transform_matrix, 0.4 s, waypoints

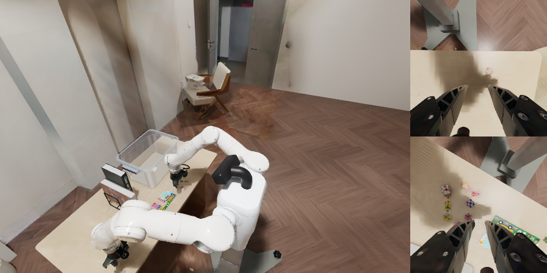R 484 -131 54, 0 1 -100, -54 84 1, 27. L 419 393 72, 0 0 -100, -11 99 0, 39. Camera -158 501 1169, 43 -67 -61, -84 -54 0
right matrix: -0.842 -0.539 -0.004 0.484 -0.539 0.842 0.006 -0.131 0.000 0.008 -1.000 0.054; gripper: 0.027
left matrix: -0.994 -0.107 -0.003 0.419 -0.107 0.994 0.000 0.393 0.003 0.001 -1.000 0.072; gripper: 0.039

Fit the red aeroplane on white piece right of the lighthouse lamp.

right matrix: -1.000 0.025 0.003 0.486 0.025 1.000 -0.003 -0.133 -0.003 -0.003 -1.000 0.055; gripper: 0.028
left matrix: -0.994 -0.107 -0.002 0.419 -0.107 0.994 0.001 0.393 0.002 0.001 -1.000 0.072; gripper: 0.040
